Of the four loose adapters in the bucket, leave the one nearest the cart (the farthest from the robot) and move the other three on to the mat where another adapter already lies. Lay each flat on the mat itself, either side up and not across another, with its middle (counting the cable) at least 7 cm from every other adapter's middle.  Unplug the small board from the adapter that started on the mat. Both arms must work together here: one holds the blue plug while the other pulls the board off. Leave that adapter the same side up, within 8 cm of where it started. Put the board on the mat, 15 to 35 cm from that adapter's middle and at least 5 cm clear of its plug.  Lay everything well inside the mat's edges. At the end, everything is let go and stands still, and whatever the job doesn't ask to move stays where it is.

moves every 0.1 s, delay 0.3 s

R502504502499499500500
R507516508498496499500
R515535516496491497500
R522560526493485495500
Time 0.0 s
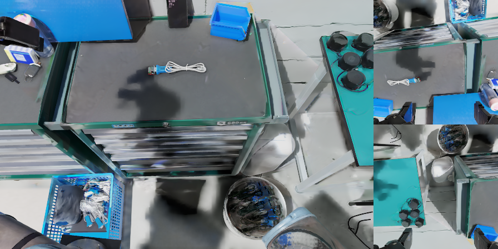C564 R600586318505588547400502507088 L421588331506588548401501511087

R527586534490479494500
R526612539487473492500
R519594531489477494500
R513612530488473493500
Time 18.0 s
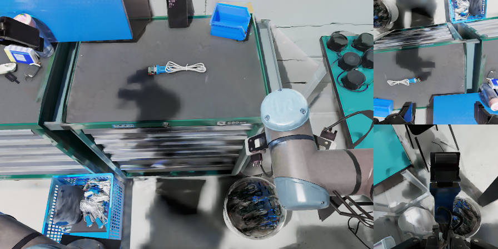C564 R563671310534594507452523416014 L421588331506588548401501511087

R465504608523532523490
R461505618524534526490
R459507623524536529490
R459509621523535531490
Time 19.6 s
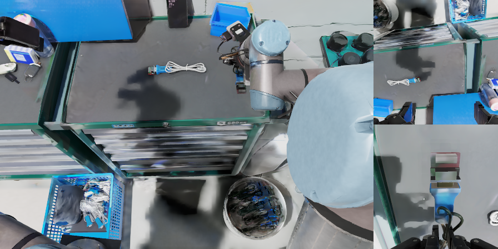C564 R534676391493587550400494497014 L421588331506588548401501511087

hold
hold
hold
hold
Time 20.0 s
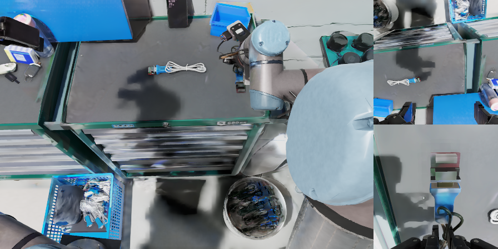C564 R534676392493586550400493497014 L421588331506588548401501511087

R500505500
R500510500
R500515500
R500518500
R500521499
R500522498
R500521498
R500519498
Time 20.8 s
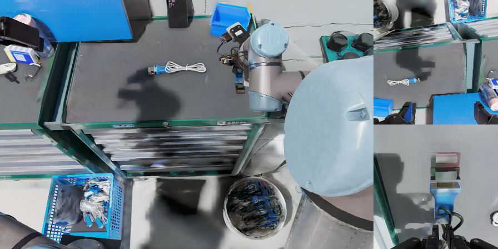C564 R534679392493586550400493497014 L421588331506588548401501511087

R500516499
R500512499
R500508499499499500522
R500505499499499500522
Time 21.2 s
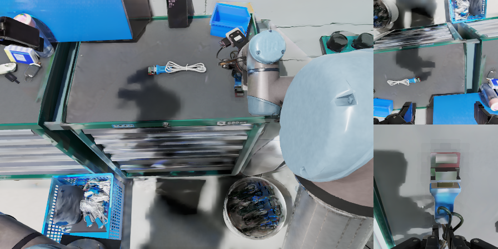C564 R534684392493586550400493497014 L421588331506588548401501511087

R500503499499499500522
R500502499499500500522
R500496499500500500519
R500489500500500500505
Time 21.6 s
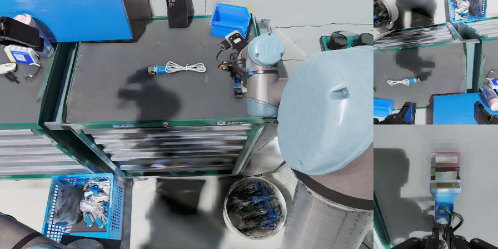C564 R534685392493586550400493497017 L421588331506588548401501511087

R500483500
R500477500
R500475500
R500474500
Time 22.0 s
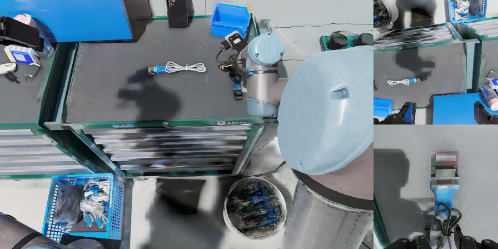C564 R534685392492587549400493497036 L421588331506588548401501511087

R500480500
R500485500
R500491500
R500494500
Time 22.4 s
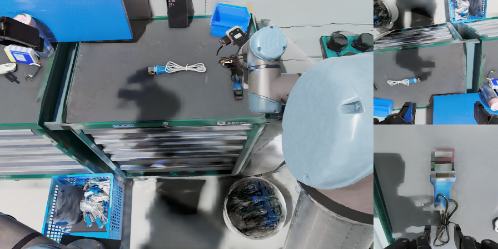C564 R534680392492587549400493496036 L421588331506588548401501511087

R500496501
R500497501
R500498501
hold
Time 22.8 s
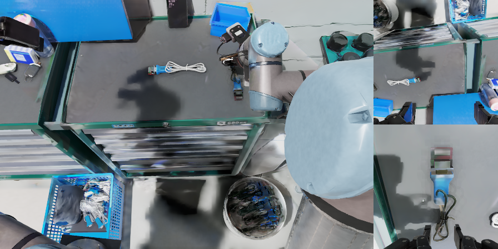C564 R534678392492587549400493496036 L421588331506588548401501511087

hold
hold
hold
R502500499
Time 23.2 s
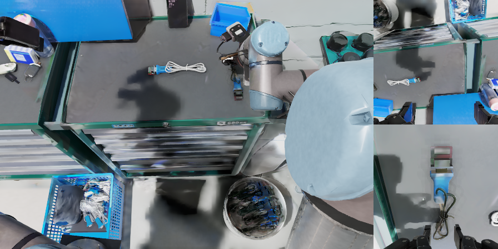C564 R534677392492586550400493496036 L421588331506588548401501511087

R506500495499498499500
R512499490498496497500
R520499482496493494500
R528499473494490492500
R535499465492487490500
R542499457491484488500
R546500448489481487500
R549500440488479487500
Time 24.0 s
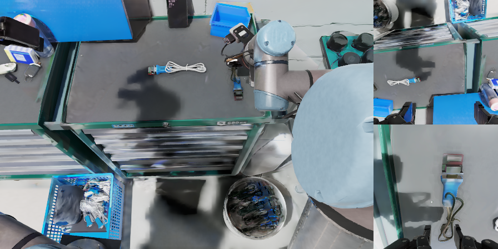C564 R538676389493588547400497491036 L421588331506588548401501511087

R551501432486476487500
R551501425485474488500
R549502418484472489500
R546504412483470490500
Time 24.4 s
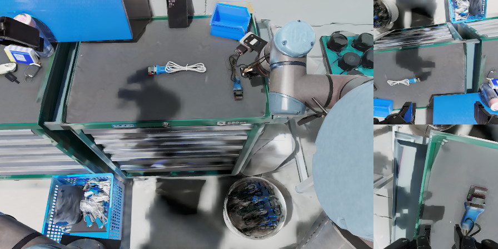C564 R549675378496592539403506477036 L421588331506588548401501511087

R542505407483469491500
R537507404483468493500
R532508402483468495500
R526509401483468498500
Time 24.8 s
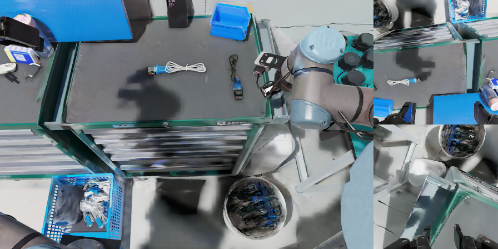C564 R561675359498596527412511454036 L421588331506588548401501511087

R520510402484468500500
R514511405485469502500
R509512409486470503500
R504512414487471505500
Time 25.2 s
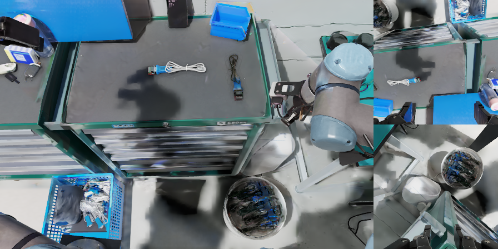C564 R571677334498599511430506429036 L421588331506588548401501511087

R500512421488473506500
R497511428490476506500
R495511437491479506500
R494510447493483506500
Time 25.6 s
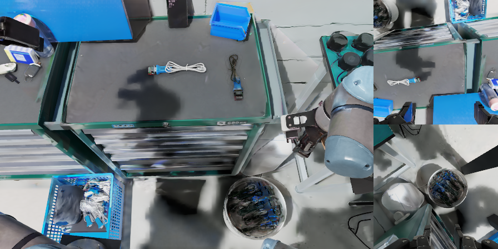C564 R573679312494600499450496413036 L421588331506588548401501511087

R495508458494486505500
R495506469496490504500
R497504480497494503500
R498503488498496502500
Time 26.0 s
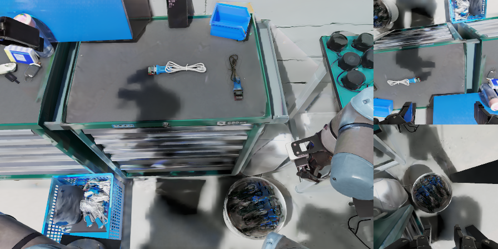C564 R572682298490599491466488407036 L421588331506588548401501511087

R499502493
R499502496
R499502497
R499502497
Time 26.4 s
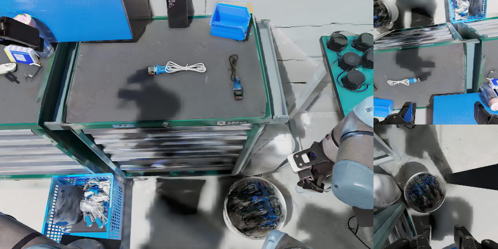C564 R572682294489599488471485405036 L421588331506588548401501511087

R499501498
R499501498
hold
hold
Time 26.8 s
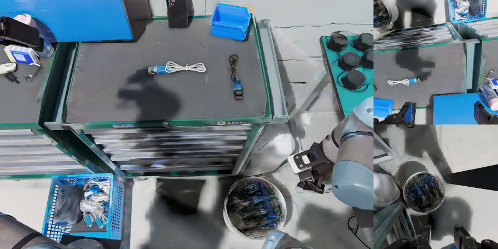C564 R572683293488599488472485405036 L421588331506588548401501511087

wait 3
R501500502
R503503506
R506506511500498500500
R510511518501497501500
R514517526501495502500
R518524532501494502500
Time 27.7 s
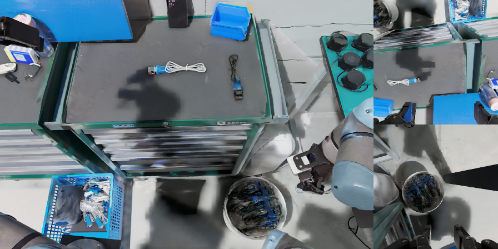C564 R572683293488598487472484405036 L421588331506588548401501511087

R522532538501493503500
R525541543502492504500
R527551546502490504500
R529562547502489505500
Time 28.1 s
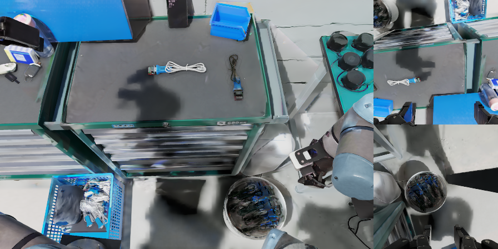C564 R575688300487598487476484404036 L421588331506588548401501511087

R530573546502489505500
R529584544503488506500
R528595539503488506500
R525605533503487506500
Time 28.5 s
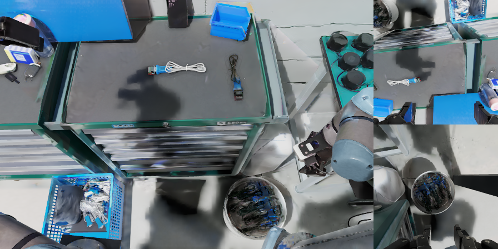C564 R581700310485598487484485402036 L421588331506588548401501511087

R521614526504487506500
R516621517504486506500
R509627507504486506500
R503630497504486506500
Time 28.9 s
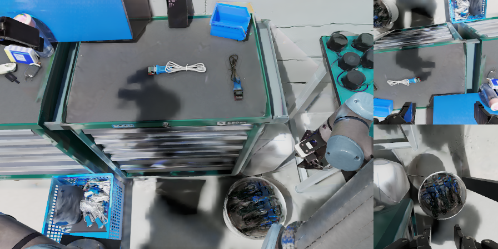C564 R588723320481597488495487401036 L421588331506588548401501511087

R495630486504487506500
R494599486503490505500
R489597479503490504500
R483595472504490504500
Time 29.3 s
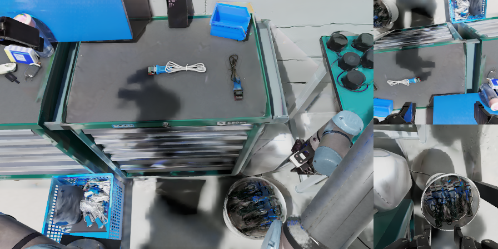C564 R590753321478597488507490401036 L421588331506588548401501511087

R478599465504490504500
R472600458504490505500
R468596453504490505500
R465588451504491504500
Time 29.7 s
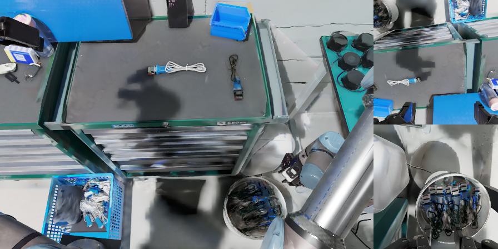C564 R588774317476596489515492401036 L421588331506588548401501511087

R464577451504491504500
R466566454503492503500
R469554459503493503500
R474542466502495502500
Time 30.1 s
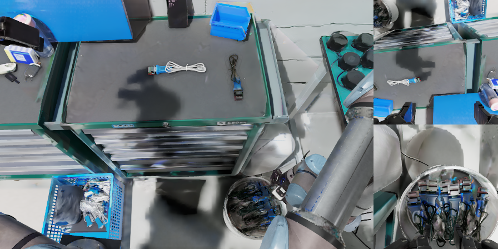C564 R580799305473596490524497403036 L421588331506588548401501511087

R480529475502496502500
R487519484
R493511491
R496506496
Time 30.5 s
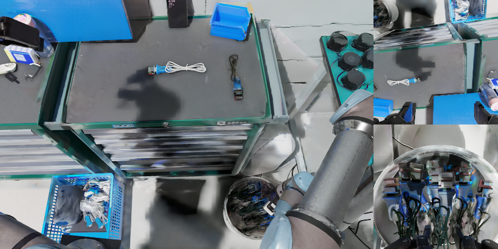C564 R574811296471595490529499404036 L421588331506588548401501511087

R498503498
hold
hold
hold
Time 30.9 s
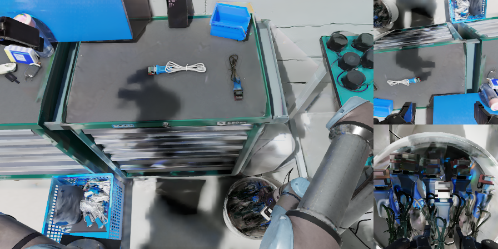C564 R571814293470595490531500405036 L421588331506588548401501511087

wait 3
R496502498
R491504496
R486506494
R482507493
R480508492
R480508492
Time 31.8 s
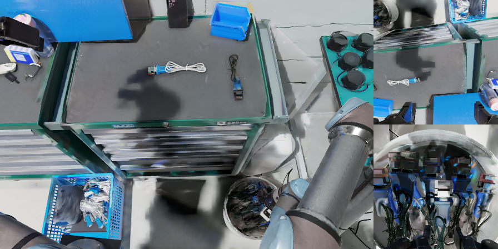C564 R570815292470595491531500405036 L421588331506588548401501511087

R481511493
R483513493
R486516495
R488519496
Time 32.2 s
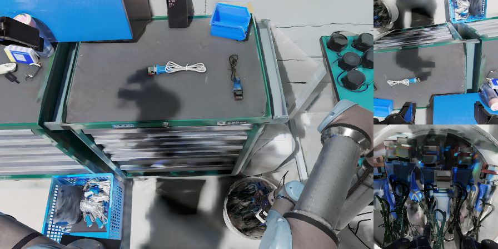C564 R566817291470595491531500405036 L421588331506588548401501511087

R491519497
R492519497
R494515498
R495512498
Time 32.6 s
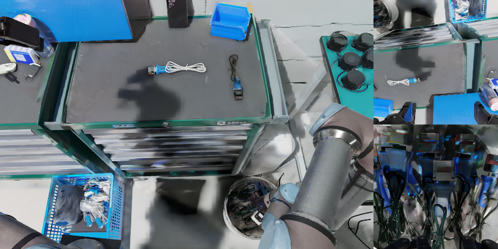C564 R562821289470595491531500405036 L421588331506588548401501511087

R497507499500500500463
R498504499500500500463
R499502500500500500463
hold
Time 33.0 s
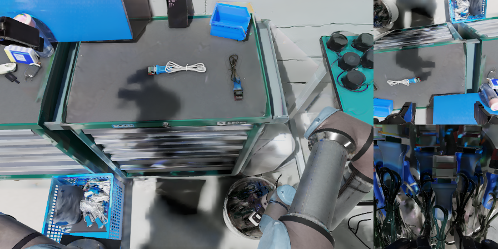C564 R561824289470595491531500405036 L421588331506588548401501511087

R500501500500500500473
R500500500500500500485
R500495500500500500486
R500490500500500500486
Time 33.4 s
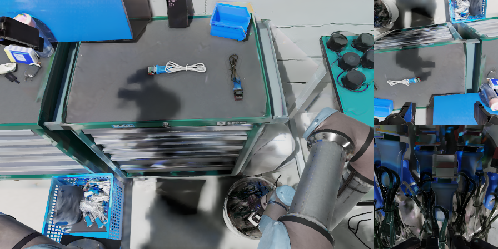C564 R561825289470595491531500405014 L421588331506588548401501511087

R500485500
R500481500
R500479500
R500478500
R500478501
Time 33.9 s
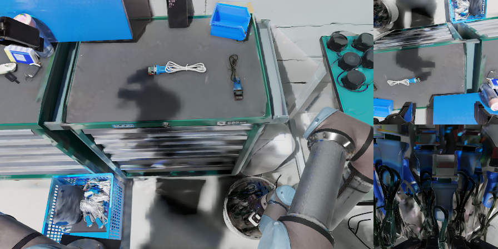C564 R561823289470595491531500405014 L421588331506588548401501511087

R500478501
R500483501
R501488501
R501493500
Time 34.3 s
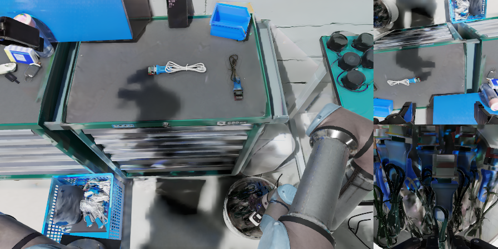C564 R560818289470595491531500405014 L421588331506588548401501511087

R501496500
R501497500
R501498500
hold
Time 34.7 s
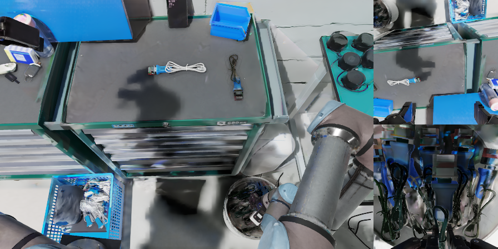C564 R560816289470595491531500405014 L421588331506588548401501511087

hold
hold
hold
hold
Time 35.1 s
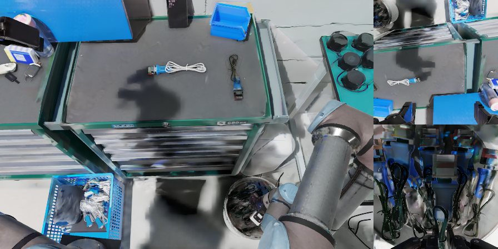C564 R561815289470595491531500405014 L421588331506588548401501511087

R501499502
R504495506499501499490
R509488513
R515480521498502499490
R522470529497503499490
R528459536497504499490
R533448542496505499490
R537437545496505498490
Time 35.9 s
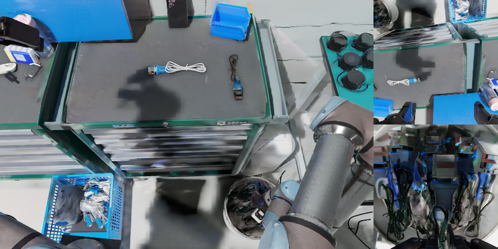C564 R563812293471595490529499404014 L421588331506588548401501511087

R539425547495506498490
R539414546495507498490
R538403543494507497490
R536393538494508497490
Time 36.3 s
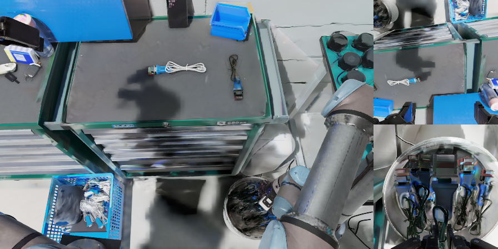C564 R572799303472595488526496403014 L421588331506588548401501511087

R532385530493508497490
R527379522493508497490
R521374512493509496490
R515372502493509496490
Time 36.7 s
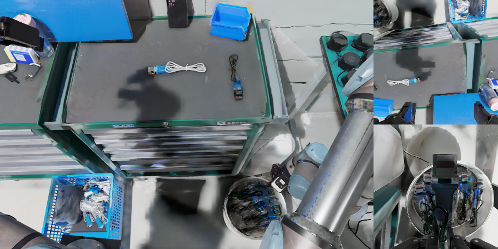C564 R581775314473595486520491402014 L421588331506588548401501511087

R508373491493509496490
R502376481493509496490
R495381471494509496490
R489387463494508496490
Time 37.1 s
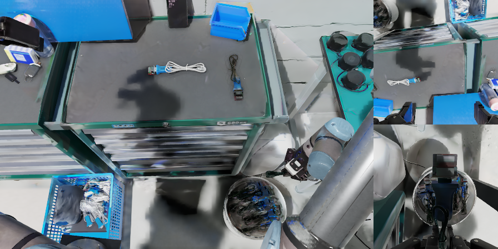C564 R586745317475595482512485402014 L421588331506588548401501511087

R484395455494508496490
R480405450494508496490
R477415446494508496490
R475426445494507497490
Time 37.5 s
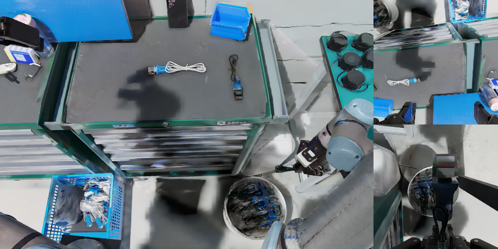C564 R585716310477595479505479402014 L421588331506588548401501511087

R474436445495507497490
R474446447495506497490
R476456450496505497490
R478465455496505497490
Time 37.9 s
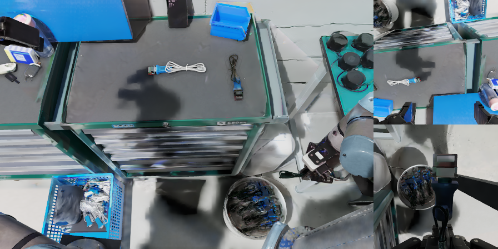C564 R580696297478595476498475403014 L421588331506588548401501511087

R481473461497504498490
R484480469497503498490
R488486477498502499490
R492492486
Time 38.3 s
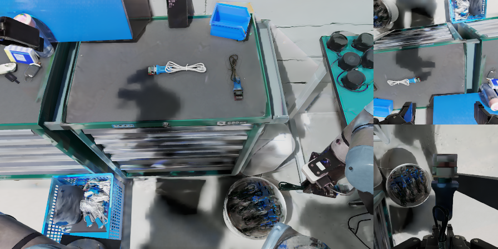C564 R575686287480594474494472404014 L421588331506588548401501511087

R495495492
R497498496
R499499498
hold
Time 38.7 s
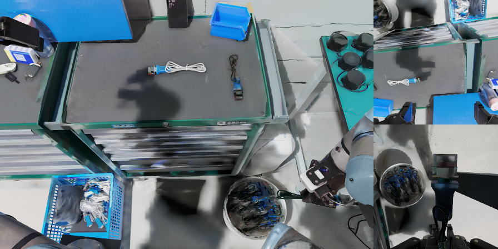C564 R572682281480594472491470405014 L421588331506588548401501511087

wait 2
R499498506
R499494526503500499490
R495487555506499498490
R485480592510498498490
R468476626513497498490
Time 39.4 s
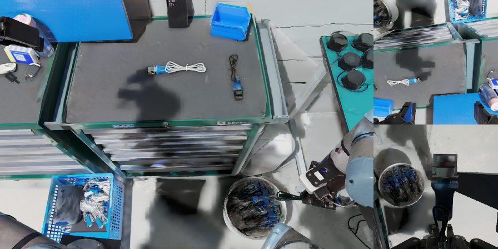C564 R572682281480594472491470405014 L421588331506588548401501511087

R469481608511497499490
R446482626513497501490
R454488594509498501490
R426489612511497503490
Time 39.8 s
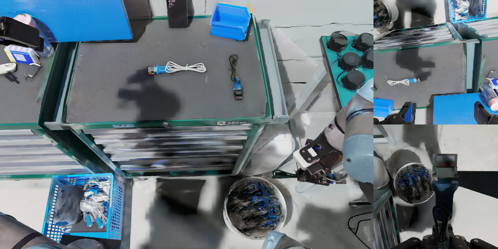C564 R568677303482596479492478403014 L421588331506588548401501511087

R439493585508497503490
R408495602510496505490
R425497577508497504490
R394500587509496506490
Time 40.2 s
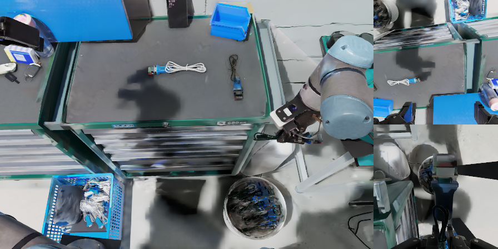C564 R557674325482597486494485401014 L421588331506588548401501511087

R415501564507497505490
R389504568507496507490
R374507563507496508490
R396506549505496507490
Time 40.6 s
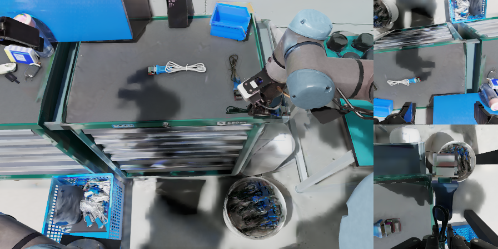C564 R534673348478597493498493400014 L421588331506588548401501511087

R396508540505496507490
R417507528503497506490
R441505518502498504490
R462503511502499503490
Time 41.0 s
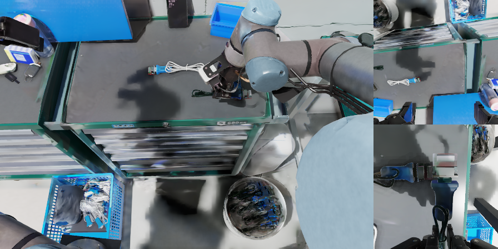C564 R511675360473596497501497400014 L421588331506588548401501511087

R479502506
R489501504
R495501503
R497500502
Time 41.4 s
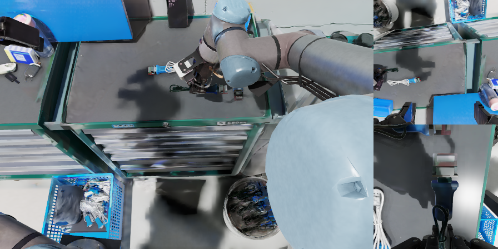C564 R494676365470595499503500400014 L421588331506588548401501511087

R498500501
hold
hold
hold
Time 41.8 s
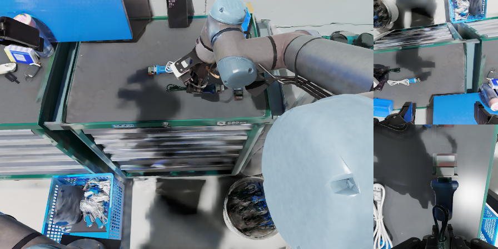C564 R493676365469595499503500400014 L421588331506588548401501511087

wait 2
R501505500
R501510500
R501515500
R501519499
R501521499
R501522499
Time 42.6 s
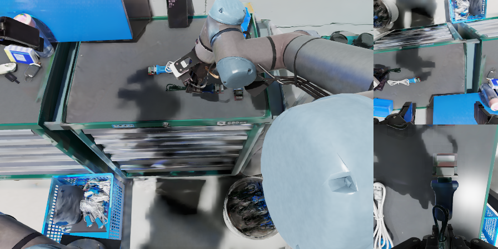C564 R493677366469595500503501400014 L421588331506588548401501511087

R501521499
R501519499
R501515499
R501512499
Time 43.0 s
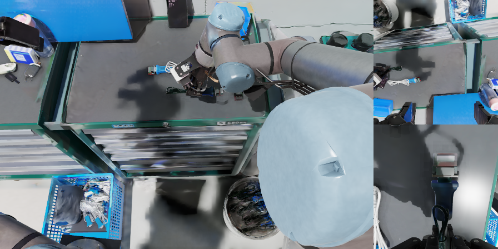C564 R493682366469595500503501400014 L421588331506588548401501511087

R501508499499500500522
R501506500499500500522
R501504500499500500522
R501502500500500500522
